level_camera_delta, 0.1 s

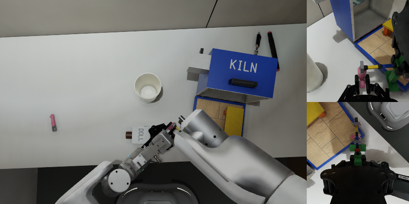R 99 750 33, 0 100 -1, -72 -1 -69, 14. L 48 796 70, 61 49 62, 69 5 -72, 12. Camera 866, -1 98 19, 100 1 0

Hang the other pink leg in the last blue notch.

R500500500500500500486 L503501497500501500488
